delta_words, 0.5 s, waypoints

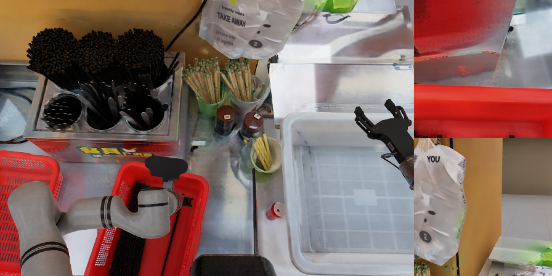R 374 637 303, -22 29 93, 97 -1 24, 66. L -80 917 154, 5 97 22, 98 -1 -21, 18. Camera 975, 0 94 35, 100 0 0

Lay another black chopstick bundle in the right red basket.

L left 20 up 186 away 88 tipaway 19 tipleft 2 open 6
